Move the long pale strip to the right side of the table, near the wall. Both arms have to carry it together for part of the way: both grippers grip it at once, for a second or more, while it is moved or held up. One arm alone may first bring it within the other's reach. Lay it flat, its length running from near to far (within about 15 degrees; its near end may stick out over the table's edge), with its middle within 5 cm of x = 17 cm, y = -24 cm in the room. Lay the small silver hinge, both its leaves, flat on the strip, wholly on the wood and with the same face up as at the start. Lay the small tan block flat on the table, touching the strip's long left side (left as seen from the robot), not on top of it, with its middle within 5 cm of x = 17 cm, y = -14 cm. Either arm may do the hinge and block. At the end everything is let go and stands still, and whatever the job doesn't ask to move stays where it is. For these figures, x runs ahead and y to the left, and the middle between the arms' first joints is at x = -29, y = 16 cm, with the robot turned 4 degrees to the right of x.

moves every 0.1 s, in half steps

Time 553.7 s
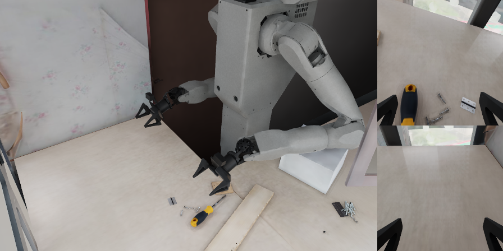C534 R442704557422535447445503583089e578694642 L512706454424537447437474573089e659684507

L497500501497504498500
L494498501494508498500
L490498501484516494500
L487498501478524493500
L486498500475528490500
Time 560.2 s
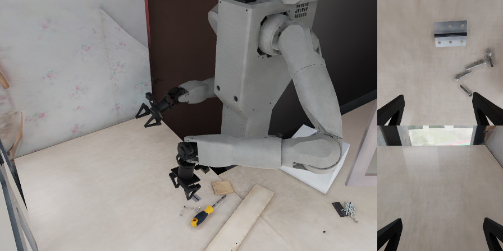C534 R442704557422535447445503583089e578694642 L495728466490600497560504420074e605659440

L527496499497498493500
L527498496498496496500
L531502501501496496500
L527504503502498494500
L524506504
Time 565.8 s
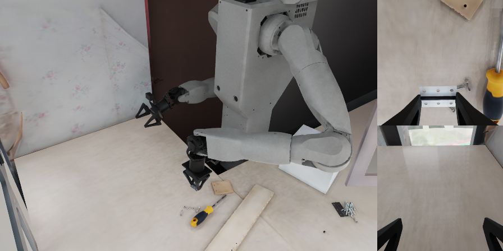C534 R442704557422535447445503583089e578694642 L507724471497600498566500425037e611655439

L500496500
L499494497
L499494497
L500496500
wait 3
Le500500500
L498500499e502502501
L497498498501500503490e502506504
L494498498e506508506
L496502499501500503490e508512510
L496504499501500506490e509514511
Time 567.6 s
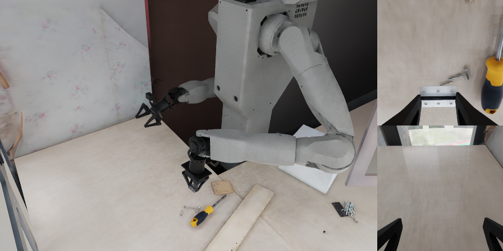C534 R442704557422535447445503583089e578694642 L505722467489599497567505426037e616661443

L501508488500498507490e522524522
L503508488501498506490e525524524
L508510484501498506490e527524525
L509510482501496506490e528524526
L514512478499496504490e530522527
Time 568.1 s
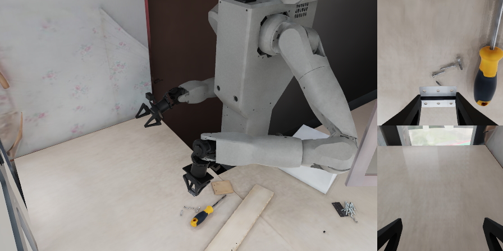C534 R442704557422535447445503583089e578694642 L505722460482598496569509428037e622666449

L517514478499496504490e529522529
L521514476499496504490e530522530
L525514473498494503490e533520530
L529516471497494501490e533518530
L533516469497496501490e533516530
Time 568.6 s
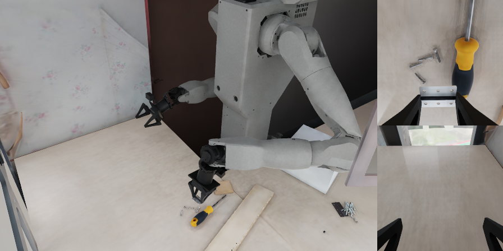C534 R442704557422535447445503583089e578694642 L509722451478597492572510431037e630670455

L535514466497494501490e535514531
L541516465497494501490e537512532
L541518467497494501490e537512532
L547518466497494498490e535510531
L547518469497494498490e534508528
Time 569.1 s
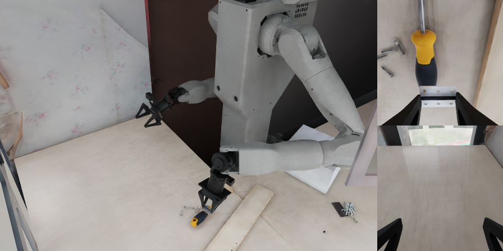C534 R442704557422535447445503583089e578694642 L518723440478597486576508435037e638672462

L548514467497494498490e533506527
L550514469496494495490e531504526
L547514469496494495490e529504525
L545514472497494498490e528502523
L544512474497496498490e528502523
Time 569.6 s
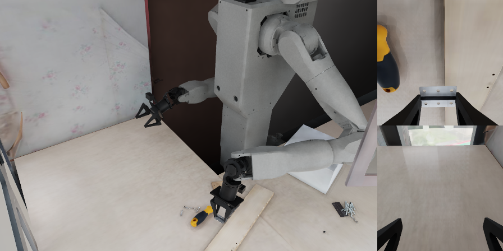C534 R442704557422535447445503583089e578694642 L528724432480596481579505439037e645673467

L543512479496496495490e525500520
L537510484e520500516
L532508485498498496490e517500514
L526508486e514500512
L518506491498498499490e511500509
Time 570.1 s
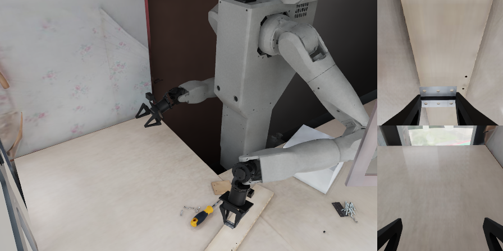C534 R442704557422535447445503583089e578694642 L536725426483596478581501441037e650672470

L512506496e507502507
L507504500e504502505
L502504501
hold
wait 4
L503506499
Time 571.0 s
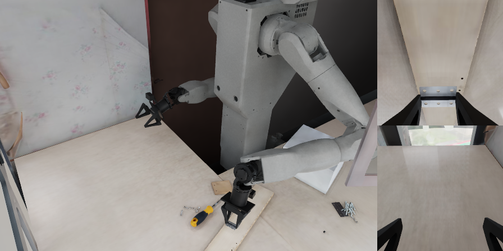C534 R442704557422535447445503583089e578694642 L538726426483596477581500441037e651672470

L503512499
L503518499e508464462
L502518501e510452449
L504512493e508450448
L506502477
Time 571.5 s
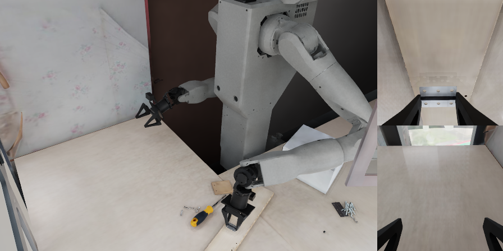C534 R442704557422535447445503583089e578694642 L539731427484596479581501441037e653666465

L500504486497498501490
L499514497e497474472
L499518504e498470467
L504508491
L500500476496496499490
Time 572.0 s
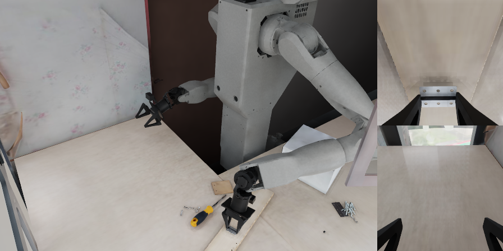C534 R442704557422535447445503583089e578694642 L539734426484596478581500442037e652662461

L498506492
L498510499e496482481
L499514502e497480479
L500508493
L503512492
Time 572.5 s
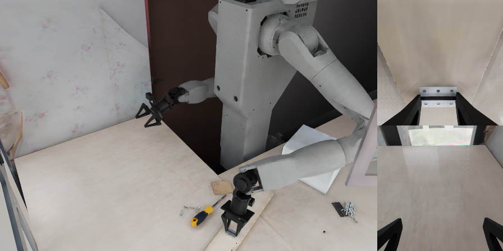C534 R442704557422535447445503583089e578694642 L538736425484596478582500442037e651660458

L501514498
L502520501
L500500500
L500500500500500500490
hold
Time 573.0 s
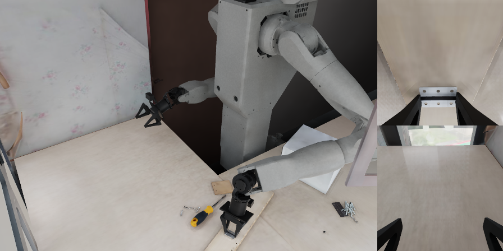C534 R442704557422535447445503583089e578694642 L537736424483596477582501442037e651661458

hold
L502500501
hold
L501500503500500500540
L501500503500500500540
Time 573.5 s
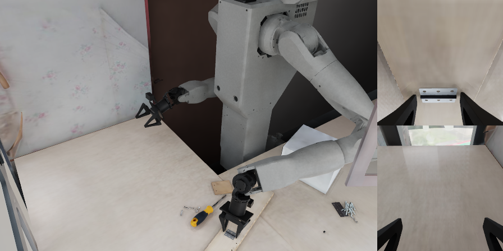C534 R442704557422535447445503583089e578694642 L537736425483596477582501442047e651661458

L502500501500500500540
L501500498500500500523
L501500498500500500510
hold
hold
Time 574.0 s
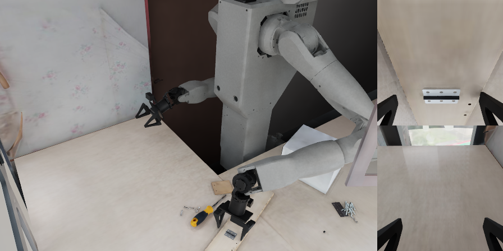C534 R442704557422535447445503583089e578694642 L537736425482596477582501442089e651661458

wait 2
L505496496506500506500
L506494494509500511500
L511502495510500514500
L507508497508500513500e518470488
L500510507506500506500e505484489
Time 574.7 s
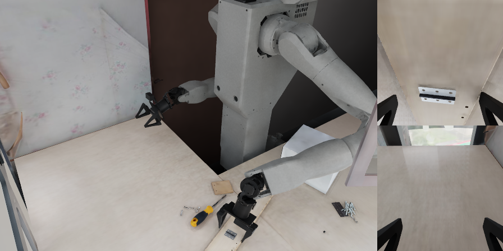C534 R442704557422535447445503583089e578694642 L538737425473595484581513442089e655656457

L493502507
L488496504
L488502504496500495500
L491508503491500489500
L487506506494500494500
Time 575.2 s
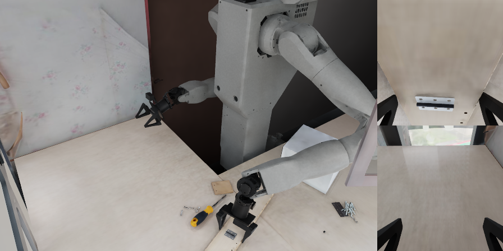C534 R442704557422535447445503583089e578694642 L538739425479596480582506442089e653657457

L491506503494500494500
L494508498492500490500
L493504500496500495476
L490500501499500502476e492500494
L494500501501500503482e497494493
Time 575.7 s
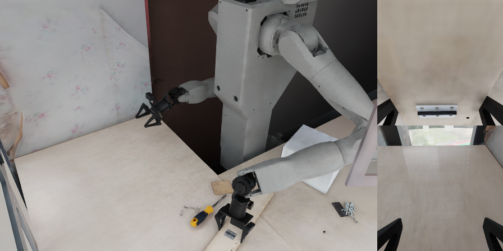C534 R442704557422535447445503583089e578694642 L538740425484596477582500443084e650660457

L494498501501500503482
L493498500502500501482
L494498501
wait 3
R504502501504498505500 L497488501
R509502501507498507500 L494476501
R518506502514494514500 L488452507
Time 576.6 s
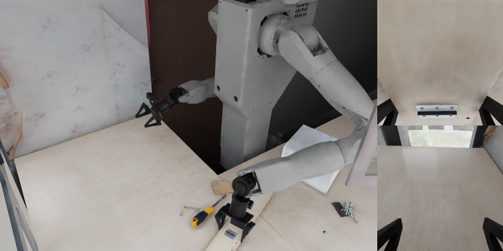C534 R443703557421533447444498583089e577693644 L538739426485596478582500443084e650659456

R528512502520492521500 L483428503
R522512503516494516500 L479436498
R521512505516494516500 L468442505493502503490
R523510506520494521500 L459444518e476504486
R524510500516492516500 L454448525e475504488
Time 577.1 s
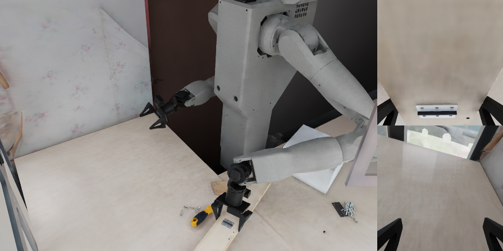C534 R448704557419527448442477578089e578690652 L535728428487596477582497443084e648657454

R523516506516494516494 L442458526500502507490
R523512506518494519494 L439472526
R528512502517492518500 L433480539501498503490
R524512504516494516500 L428482546
R522512503518494517500 L429482541
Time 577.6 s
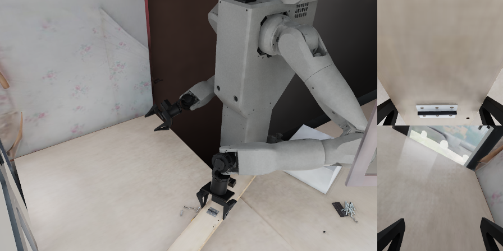C534 R453707558418523448443457570083e577687660 L522724437487597479582499443084e638666456

R523510501517494518500 L427480537
R516508501509494511500 L447480522
R517510504511494509495e488490528 L447482525
R519508503516494516495 L445484528
R525512502518492519500 L431482535e435526507
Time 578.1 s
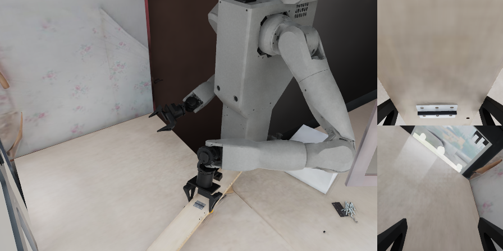C534 R458708558418517446448439560078e575684667 L509724446487597478583498444084e625676460

R518512502512496511500 L443482531e452512499
R516510501511496509500 L447478525
R519506501513494516500 L447482522494496501490
R523510501518494517500 L432482534
R517512504512496511500 L441482538501500506490e448508501
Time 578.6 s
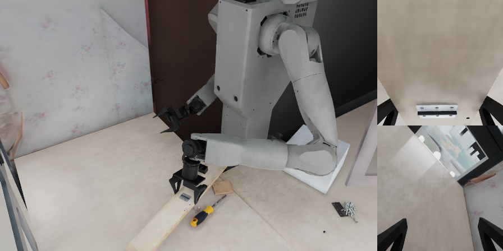C534 R462710558418513444454427551078e573682672 L496723456486597478583499444084e611681463

R517510504512496511500e483490525 L448482535e452502497
R521508502516494516500e478488529 L447480522
R523512501519492518500 L432476522495496504490
R513510506511496512500 L444480530
R517510504511496509494 L447482539e451498498
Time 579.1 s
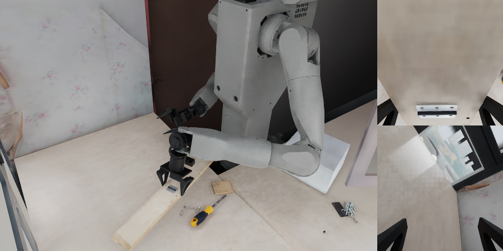C534 R466711559419509442462416540077e570680677 L484722465486597478583500445084e598683465

R519508503514494514494 L444486540e442494497
R525510502518494517500 L432478529
R514512504512496511500 L447474515
R515510503511496512500e476492522 L447478532
R519508503515494517500e471490526 L444486540e440492503
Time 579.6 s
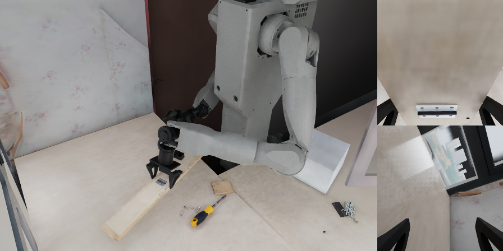C534 R470712559420506441471409530072e568678680 L474721471485596478583500445084e588684466

R523512501519492518500 L433484542e428488503
R512506503512496511500 L446476524
R512506503511496512495 L444470523
R519506501515496517495 L442480533498498503490
R523512501517494518500 L436486539e429486513
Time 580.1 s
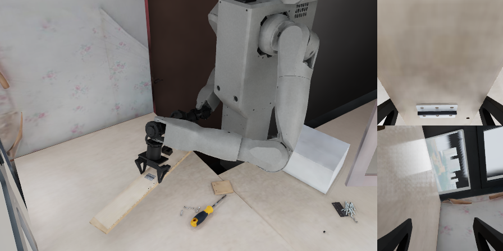C534 R475714559423503437484402515067e564676685 L461721480487596477584498446084e573682470

R519510503515494517500e466490523 L429484551e425480512
R519510503518494517500e463488523 L424472545
R518510502518494517500 L428470536499498504490
R506502502509496511500 L449476526
R504502501506498506500 L461484529e459482504
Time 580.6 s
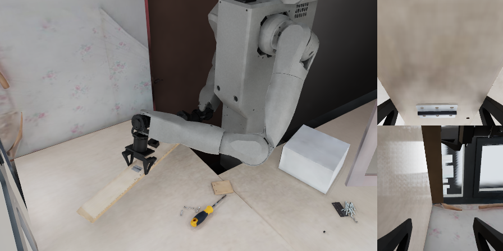C534 R479716560425501434496400503067e559673689 L447720491486597478584500446084e558680475

R506502499504498505500 L464488524e461478498
R504502501504498505500e478498507 L461482515
Re476498508 L466478508
R500500500502498504500 L470480516
L477484516e475480495
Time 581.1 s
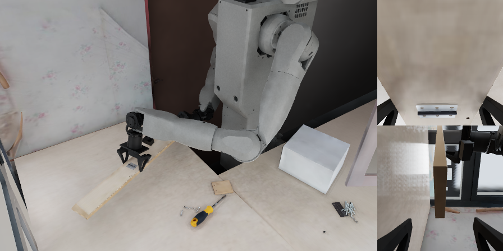C534 R481717560426501432499400500067e556673690 L442720494487597478584499447084e552677476

L484486509e481478485
L483480500
L481480497
Re483500503 L480486501498498503490
Re479498505 L481486511e478480493
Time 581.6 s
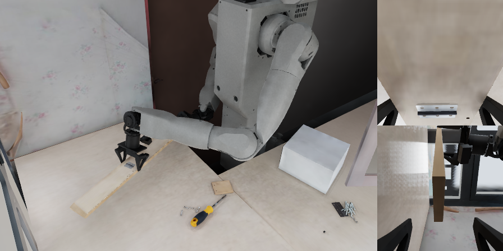C534 R480716560426500433499400500067e555673690 L439720495487597477585499447084e549674475

L482484512e480476487
L486478500
L491480489
L494486494
L496490499
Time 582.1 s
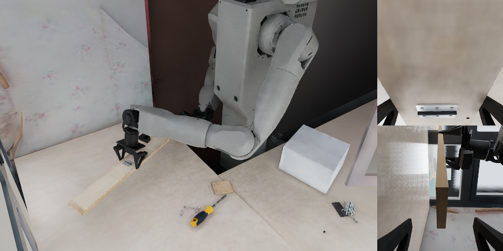C534 R481716560426500432499400500067e553673691 L438719498486597478584500447084e547672473

L496490499
L497490498
L497492498
L497494501
hold
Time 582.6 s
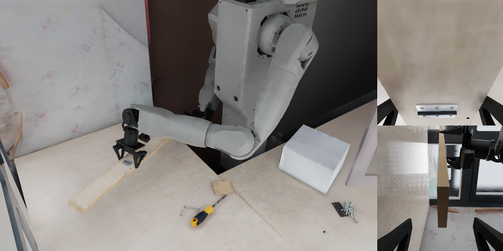C534 R480716560426500433500400500067e553673691 L437718497486596477585500447084e547671473

hold
hold
R494500491502500501493
R487500484502500501493
R471498471500500500486
R465496467499500502490
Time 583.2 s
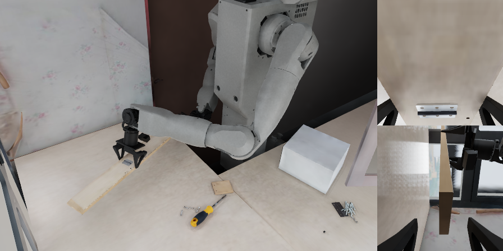C534 R478717558426501433499400499055e551675689 L437718497486596477585500447084e547671473

R474494471499500502495
R481496475500500500491
R484500477500500500491
R485500480
R486498481
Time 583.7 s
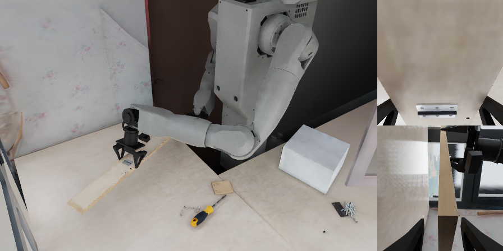C534 R472717552425501434500400499040e548679684 L437718497486596477585500447084e547671473

R488496485
R493498486500498500495
R493500486500498500495
R493500486
R492498487
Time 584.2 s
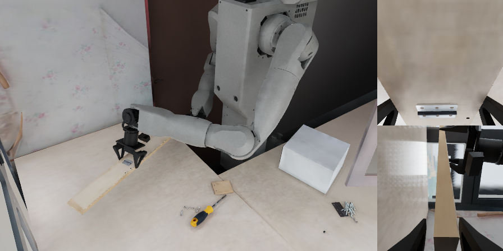C534 R469716549425500434500400500035e546681682 L437718497486596477585500447084e547671473

R498498492500498500464
R501500496500498500464
R504502498500498500481
R504500498500500500486
R504502498500500500486
R504502498500498500486
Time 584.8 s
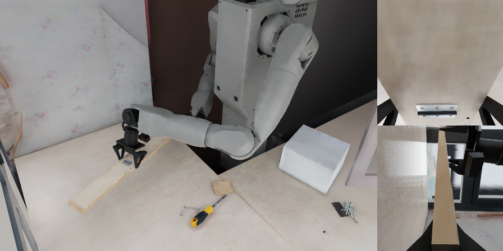C534 R468716549425500433500400500014e547682681 L437718497486596477585500447084e546671473

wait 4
R502500501500502500490 L498502503
R501500506 L496502509500502500490
R503502514500508500490 L490504522500508500490
R503504521500512500490 L484506535500512500490e478486504
R504506527500514500490 L478506543500514500490e472482505
R502506526500514500490 L475500541500512500490
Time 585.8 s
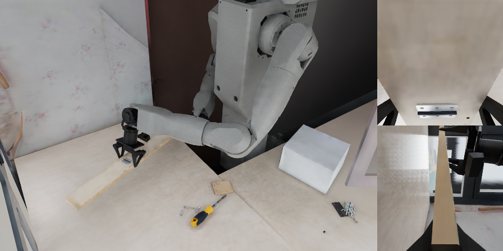C534 R469718552421501438499400499014e550682681 L435720503485596478581500441084e544670474

R502506526500514500490 L475498544500512500490
R501504527500516500490 L476500547500514500490
R502504526500514500490 L478504548500514500490
R502506526500514500490 L480504544500514500490
R502504523500514500490e546502485 L481502543500514500490e475486512
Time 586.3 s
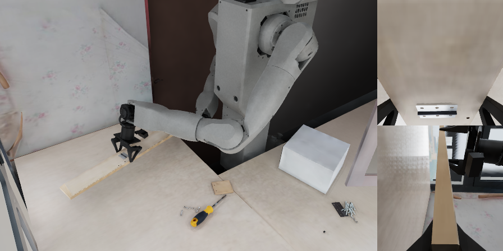C534 R469719558415501447500400499014e556682680 L430721512482596480574500433084e538669479

R500502522500514500490e551502481 L481502543500512500490e473484511
R504504515500510500490 L483498529500508500490
R501504510500508500490 L487498523500506500490
R497500508 L494498513502502501514
R499498504 L497498508500502500507
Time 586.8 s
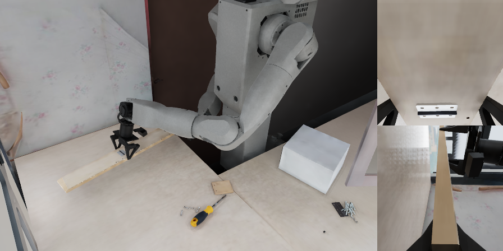C534 R469720560412501452499400500014e563682677 L427721517481596481570499428084e535667480

R499498504e524500490 L498484506500500500506
R498488503e527500489 L501474506
R495466504495502511490 L515460503505496496500e497480476
R489470512496502509490 L528452497508492496500e503478466
R490484529498504506490 L547460481510484492500
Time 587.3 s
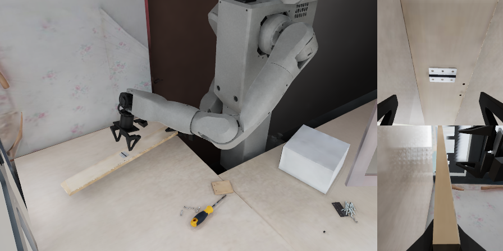C534 R471721562412502453498400499014e567681677 L429709520482597484573502431089e535663476

R495500543 L566484467515476488500
R500502532 L552506480511486491500
R504506537500504500490e525484510 L558522481511486491500e533496457
R504506548499506502490e529480510 L572518486516478487500e541492450
R499502545501508503490 L555504486512484489500
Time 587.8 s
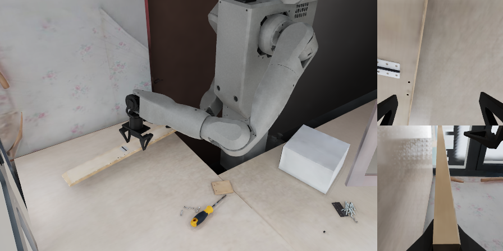C534 R471722571410501457499400499014e570677680 L444708516492600495583504445089e543663467

R500512546502506501490 L547496466510482492500
R501516549500506500490 L564504476517478490500e546492454
R498510542 L558510489514484490500e536484454
R500512546500506500490 L562512476511482488500
R501512552499506502490 L564502473514476490500
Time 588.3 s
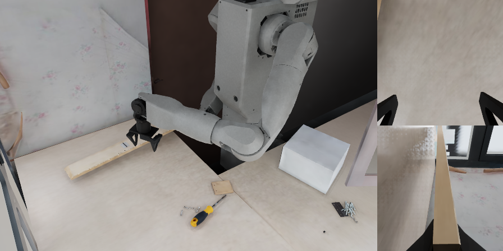C534 R471725580408502460498400499014e573674683 L454706510497600503591504459089e551661458

R500508546501506503490e499484519 L555502486513484492500e541484460
R501516549501506498490e497482522 L561514481512484489500e546478454
R499516555500504500490 L569510476516478487500
R499514567501506503490 L551496474513480492500
R501518570501510503490 L545508480508486491500e537482467
